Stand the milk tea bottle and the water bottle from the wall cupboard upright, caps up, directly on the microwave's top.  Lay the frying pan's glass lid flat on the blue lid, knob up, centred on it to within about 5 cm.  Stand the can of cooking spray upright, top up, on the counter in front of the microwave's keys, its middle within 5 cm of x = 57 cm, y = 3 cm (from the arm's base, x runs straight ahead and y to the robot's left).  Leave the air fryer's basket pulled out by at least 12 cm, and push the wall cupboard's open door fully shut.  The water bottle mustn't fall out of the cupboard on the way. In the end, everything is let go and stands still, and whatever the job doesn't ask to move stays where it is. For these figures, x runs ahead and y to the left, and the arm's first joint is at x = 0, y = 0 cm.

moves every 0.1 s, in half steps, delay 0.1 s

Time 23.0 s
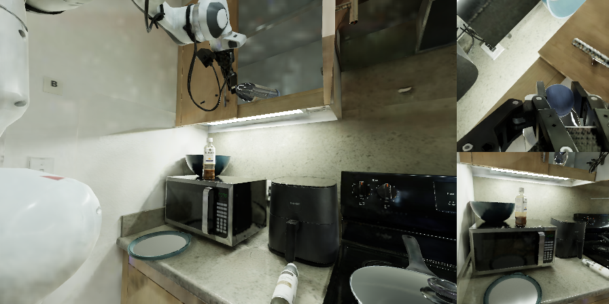C498 R502424449521565573465436568032e444436304

R462462443
R448468421
R438482407
R449496423
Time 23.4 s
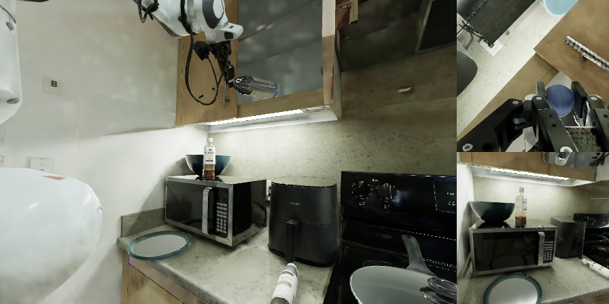C498 R498418444523564574464435567032e443436298

R448504421495500504490
R447510419495500504490
R442512412493500503490
R450510425
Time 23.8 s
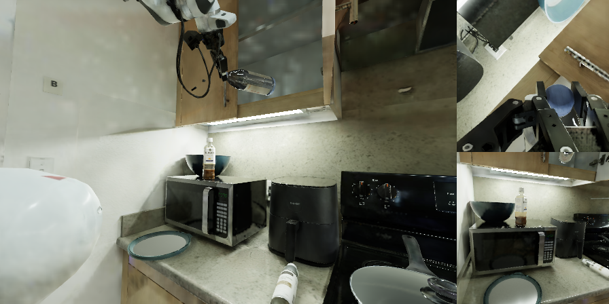C498 R492417433522564574464435567032e442435287

R449510420495502504490
R449512417497504505490
R443514411498506506490
R454514423497506505490
